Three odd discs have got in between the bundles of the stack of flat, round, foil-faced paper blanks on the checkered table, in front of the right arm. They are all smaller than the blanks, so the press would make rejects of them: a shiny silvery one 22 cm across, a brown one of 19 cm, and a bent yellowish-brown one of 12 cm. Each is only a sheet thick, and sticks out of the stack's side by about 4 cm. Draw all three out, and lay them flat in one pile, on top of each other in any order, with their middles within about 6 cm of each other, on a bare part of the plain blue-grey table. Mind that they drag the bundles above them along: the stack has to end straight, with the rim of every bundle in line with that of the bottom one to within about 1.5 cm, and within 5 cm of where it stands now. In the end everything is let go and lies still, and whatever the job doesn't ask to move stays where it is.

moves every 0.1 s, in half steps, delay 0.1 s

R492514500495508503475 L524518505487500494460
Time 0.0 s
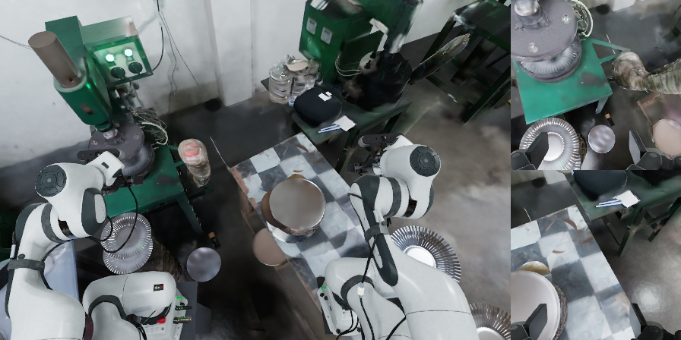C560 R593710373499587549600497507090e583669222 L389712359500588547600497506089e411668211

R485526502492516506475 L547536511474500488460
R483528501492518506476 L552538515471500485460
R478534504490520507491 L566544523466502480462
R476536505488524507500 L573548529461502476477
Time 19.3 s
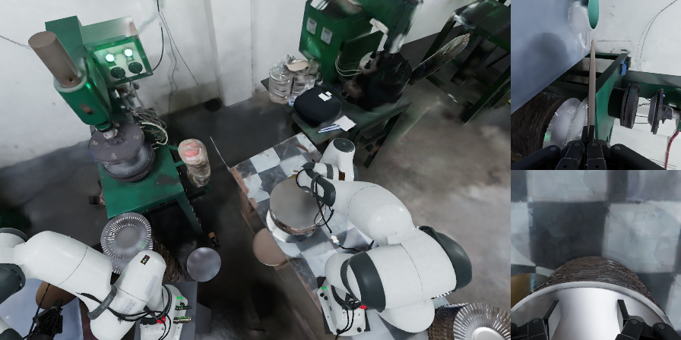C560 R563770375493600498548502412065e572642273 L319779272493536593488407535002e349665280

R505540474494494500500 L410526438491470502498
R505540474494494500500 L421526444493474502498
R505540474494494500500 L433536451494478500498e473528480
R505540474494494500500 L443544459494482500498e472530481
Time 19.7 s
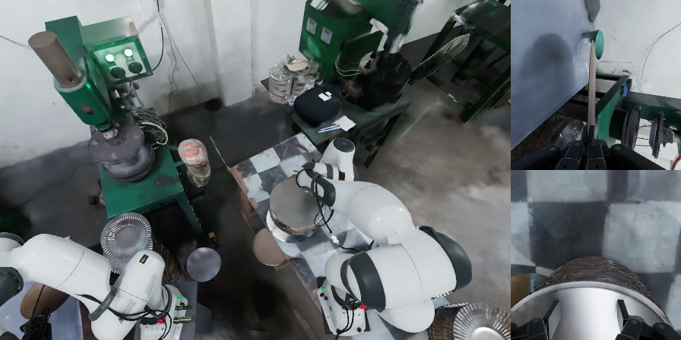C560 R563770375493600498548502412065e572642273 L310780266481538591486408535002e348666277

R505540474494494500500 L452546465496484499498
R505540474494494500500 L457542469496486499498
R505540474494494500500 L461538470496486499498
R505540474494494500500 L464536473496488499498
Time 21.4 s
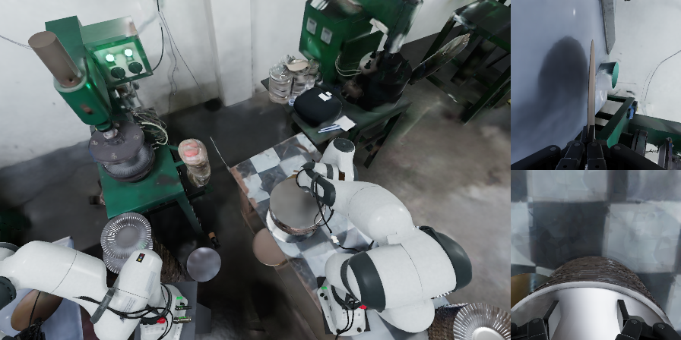C560 R563770375493600498548502413065e572642273 L300789258471540587482408536002e342672273

R505540474494494500500
R505540474494494500500 L500496500
R505540474494494500500 L499492502
R505540474494494500500 L499492502
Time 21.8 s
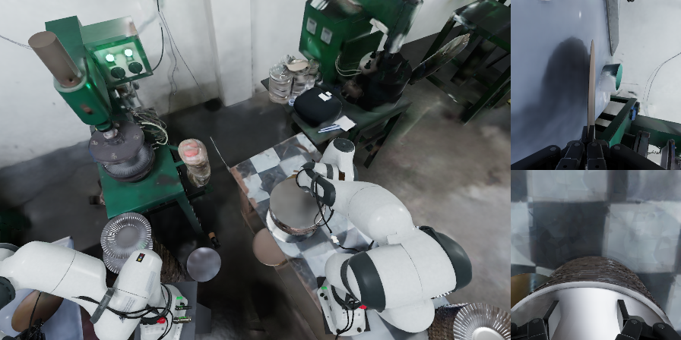C560 R563770375493600498548502413065e572642273 L299791258471540587481409536002e341674273

R505540474494494500500 L499492502
R505540474494494500500 L499492502
R505540474494494500500 L499492502
R505540474494494500500 L499492502
R505540474494494500500 L499494502
R505540474494494500500 L499494502
R505540474494494500500 L500494500
R505540474494494500500 L500494500
R505540474494494500500 L500494500
R505540474494494500500 L500496500
R505540474494494500500 L500496500
R505540474494494500500
R505540474494494500500 L499498502499498502538
R505540474494494500500 L499500502499500502538
R505540474494494500500 L502510501489500501537
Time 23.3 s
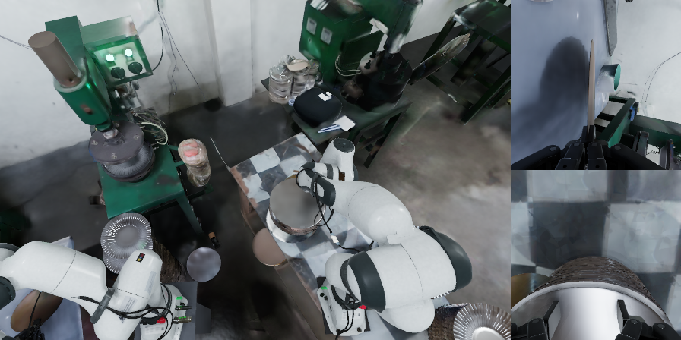C560 R563770375493600498548502413065e572642273 L299790258471540587482408536009e342673274

R505540474494494500500 L503522497479500500524
R505540474494494500500 L506530493466502501512
R505540474494494500500 L510534495460504501500
R505540474494494500500 L514530496458504500500
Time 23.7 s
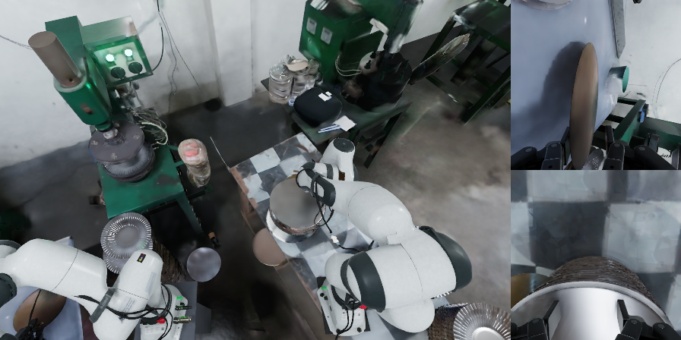C560 R563770375493600498548502413065e572642273 L299792256471548583481412544040e343672276

R505540474494494500500 L517526492458504502500
R505540474494494500500 L526516474470502504500
R505540474494494500500 L535508458482502505500
R505540474494494500500 L546496436490502505500
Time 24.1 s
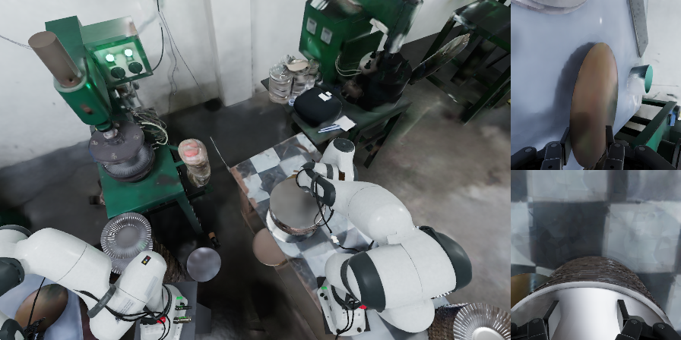C560 R563770375493600498548502413065e572642273 L300795253473562574481421559040e346669283

R505540474494494500500 L554490420494504505500e502490449
R505540474494494500500 L550492433495506503500e501490452
R505540474494494500500 L560462474498516501500
R505540474494494500500 L566430515498524499500
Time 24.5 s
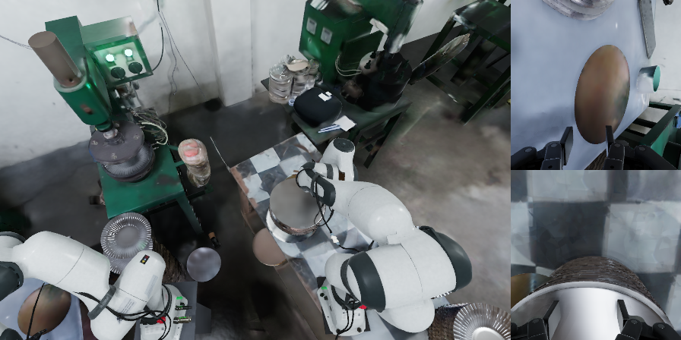C560 R563770375493600498548502413065e572642273 L306794243471564571479423561040e347667280

R505540474494494500500 L573436550499532498500
R505540474494494500500 L577454572499534496500
R505540474494494500500 L581478586502534494500e566446523
R505540474494494500500 L569494570500528494500e550460514
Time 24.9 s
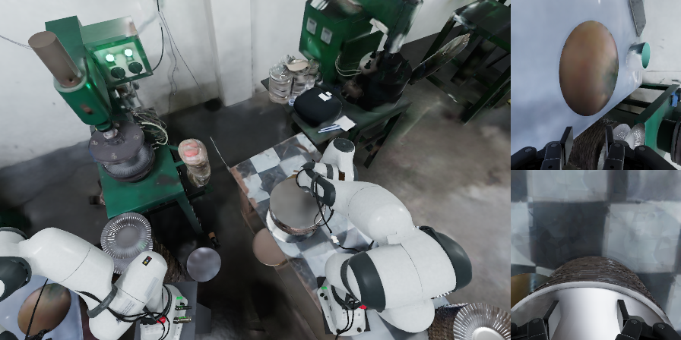C560 R563770375493600498548502413065e572642273 L315786248481564574485423562040e353661281

R505540474494494500500 L569502564499528496500
R505540474494494500500 L571500562499530496500
R505540474494494500500 L577498566499534496500
R505540474494494500500 L565500554497530497500
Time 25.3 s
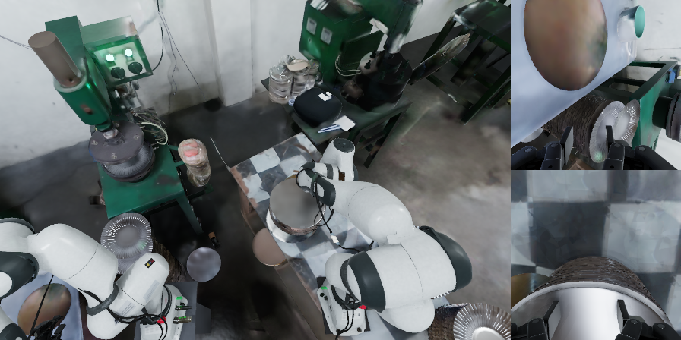C560 R563770375493600498548502413065e572642273 L324785259493563577488422562040e359657285

R505540474494494500500 L565500556499532498500
R505540474494494500500 L568500559499534498500e552468507
R505540474494494500500 L573500565501536498500e555466503
R505540474494494500500 L560500553500530500500
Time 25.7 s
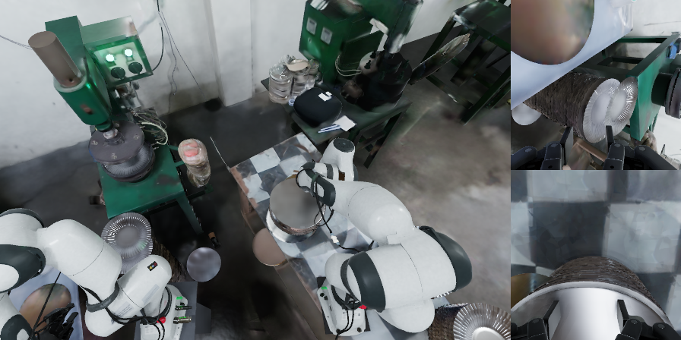C560 R563770375493600498548502413065e572642273 L333785268506562578492422562040e363655289

R505540474494494500500 L561498555502530499500
R505540474494494500500 L565498556501532498500
R505540474494494500500 L571500562501534496500
R505540474494494500500 L558500550501530498500
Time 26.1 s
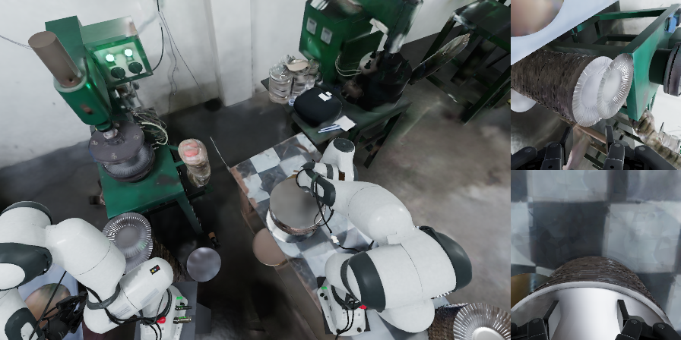C560 R563770375493600498548502413065e572642273 L341785278518560578497421561040e368652291

R505540474494494500500 L562502551501532496500e542478498
R505540474494494500500 L565502550501532496500e543478494
R505540474494494500500 L569500555502534494500
R505540474494494500500 L558500546501528496500
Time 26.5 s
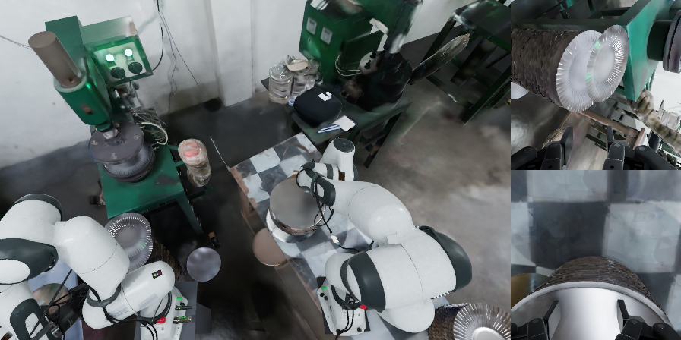C560 R563770375493600498548502413065e572642273 L350785288531557576503419559040e373651294

R505540474494494500500 L559500546501528496500
R505540474494494500500 L563502547502530494500
R505540474494494500500 L568502553502532492500
R505540474494494500500 L559502542500528494500e532484490
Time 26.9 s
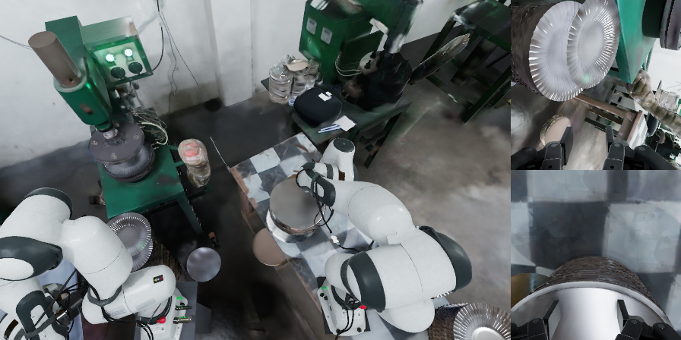C560 R563770375493600498548502413065e572642273 L359784297542554573507418556040e378649296

R505540474494494500500 L560502544500528494500e531484488
R505540474494494500500 L564502546502530494500
R505540474494494500500 L570502552502532492500
R505540474494494500500 L561504541502528494500
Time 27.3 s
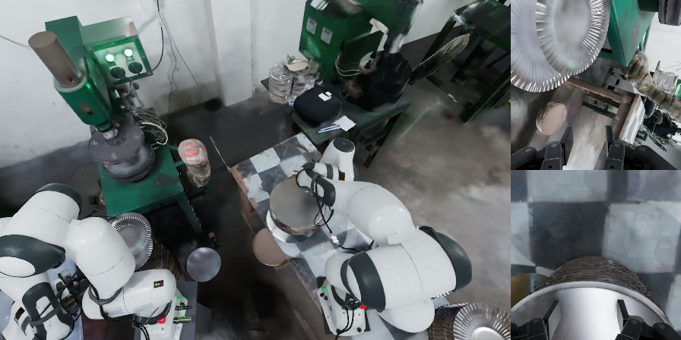C560 R563770375493600498548502413065e572642273 L368784305553550569510416553040e382648298

R505540474494494500500 L563506541500528494500
R505540474494494500500 L564506544502528494500
R505540474494494500500 L571506550502530494500
R505540474494494500500 L558508544501526496500
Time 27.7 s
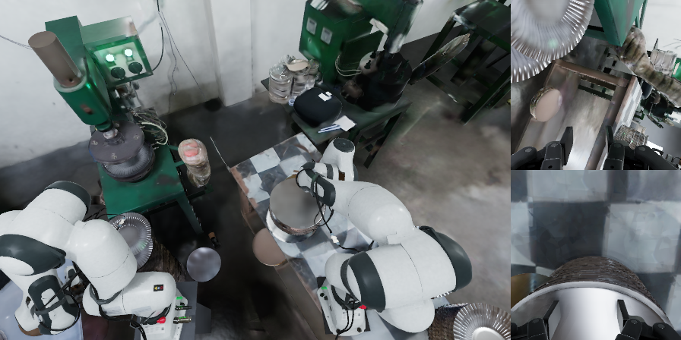C560 R563770375493600498548502413065e572642273 L378784313564545562512414550040e385648299

R505540474494494500500 L559508546501524496500
R505540474494494500500 L563510549501524496500
R505540474494494500500 L572510554502526494500
R505540474494494500500 L560510544501522496500e513498504
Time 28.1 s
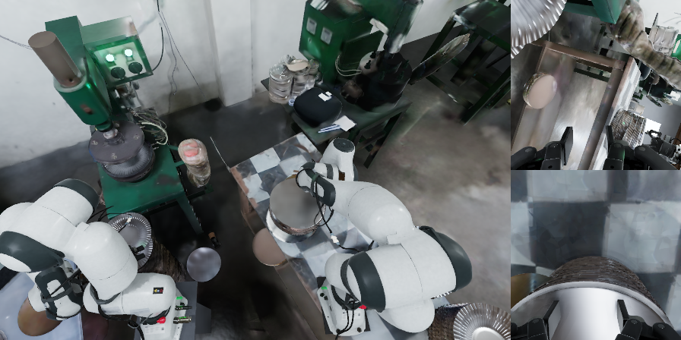C560 R563770375493600498548502413065e572642273 L388783320573541554514413547040e387648300

R505540474494494500500 L564510544501522496500e515500506
R505540474494494500500 L569508543503520497500
R505540474494494500500 L576506547504522495500
R505540474494494500500 L566506540503520497500
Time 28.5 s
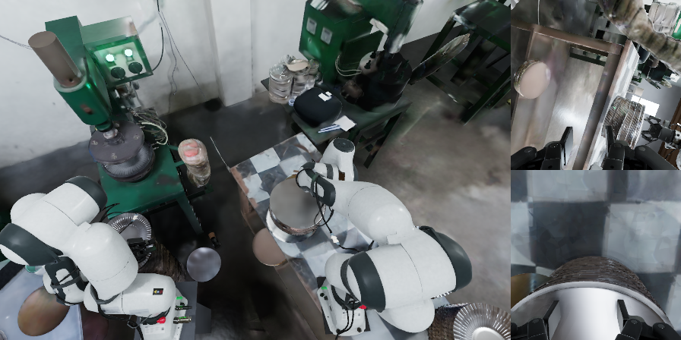C560 R563770375493600498548502413065e572642273 L398784326581536546515411544040e389648303

R505540474494494500500 L570506537503520497500
R505540474494494500500 L577506537504520495500
R505540474494494500500 L585506537504522495500
R505540474494496500500 L575506530502518494500
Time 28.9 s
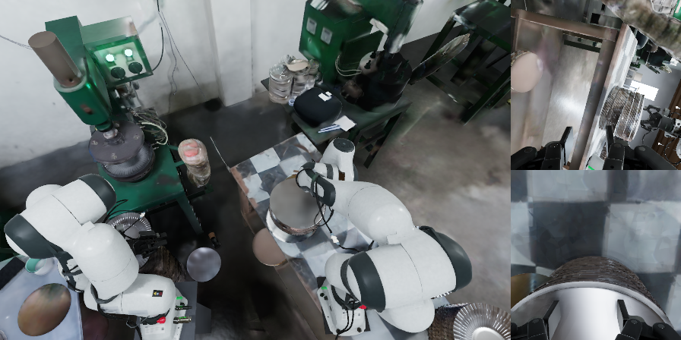C560 R563770375493600498548502413065e572642273 L408783333586533539516410540040e392649306

R505540474494494500500 L576508524502520494500
R505540474494494500500 L581508523502518494500
R505540474494496500500 L587512523502520494500
R505540474494494500500 L574514517501518496500
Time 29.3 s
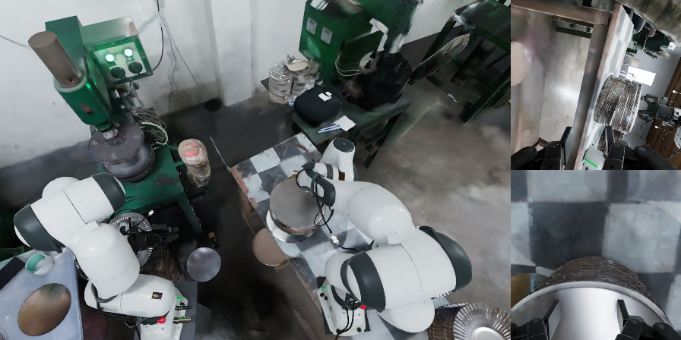C560 R563770375493600498548502413065e572642273 L420783338590528532516408536040e396649309

R505540474494494500500 L578516512501518496500
R505540474494496500500 L580518511503518497500
R505540474493494502500 L588518511504518495500
R505540474494494500500 L575520507503516497500
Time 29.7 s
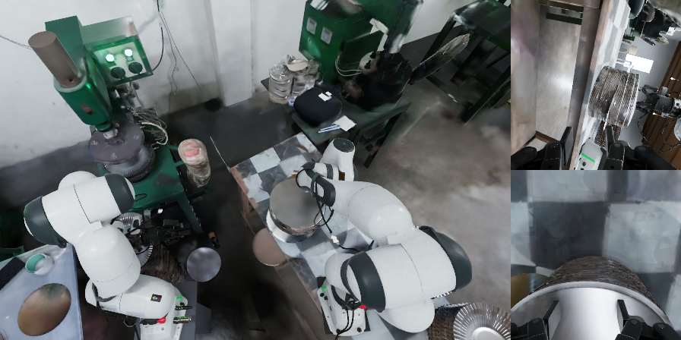C560 R563770375493600498548502413065e572642273 L434781342594524525515407533040e401650311

R505540474493494502500 L579524502503516497500
R505540474493496502500 L581526501505516497500
R505540474494494500500 L589528501507518496500
R505540474494494500500 L576528497507516498500
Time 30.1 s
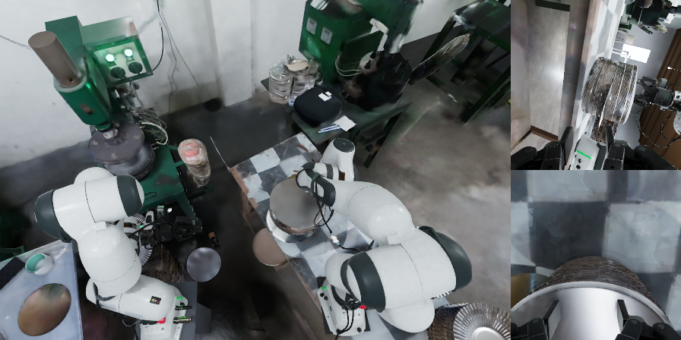C560 R563770375493600498548502413065e572642273 L444781344596521520514406531040e405651313

R505540474494494500500 L579530494509514498500e540530547
R505540474493496502500 L581530492509512498500
R505540474494496500500 L592530491511512497500
R505540474494494500500 L576530489509512498500
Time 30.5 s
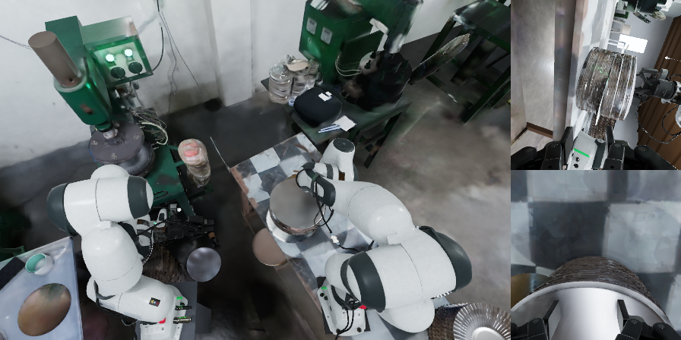C560 R563770375493600498548502413065e572642273 L457781344597517516512405528040e410652315

R505540474494494500500 L580532482511510497500
R505540474494496500500 L583532480511508497500
R505540474494496500500 L592530479514508496500
R505540474493494502500 L579530477511508497500
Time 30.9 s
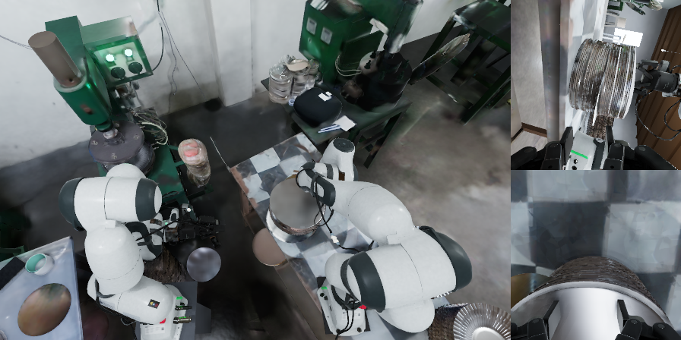C560 R563770375493600498548502413065e572642273 L469781344598514514510403523040e414653316

R505540474493496502500 L572530475511506499500
R505540474493494502500 L561530478511504499500
R505540474493496502500 L554528478511502499500
R505540474494494500500 L546528478509502498500
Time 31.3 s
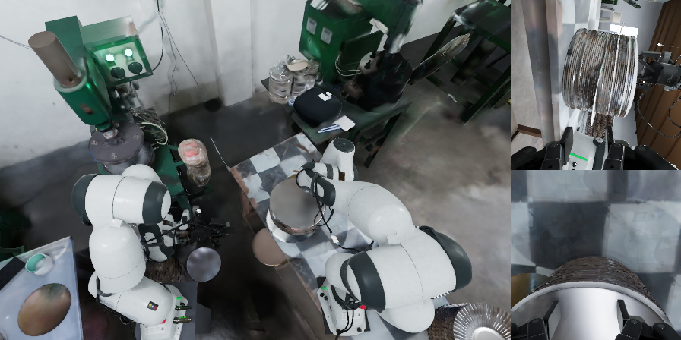C560 R563770375493600498548502413065e572642273 L479781342599512513509402519040e420654317

R505540474493494502500 L540528478509502498500
R505540474493496502500 L533528478506502500500
R505540474494494500500 L529528479506500500500
R505540474494494500500 L528526481506500500500
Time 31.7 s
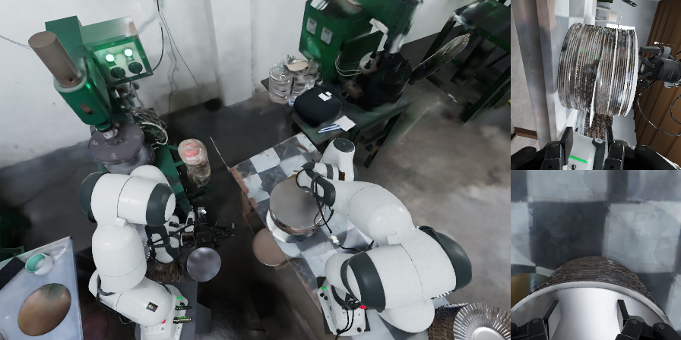C560 R563770375493600498548502413065e572642273 L484781341599510513508402517040e422655318

R505540474493496502500 L526526481506502500500e518522524
R505540474493496502500 L527526479506502500500e516522523
R505540474493496502500 L522526481506502502500
R505540474494494500500 L514526487
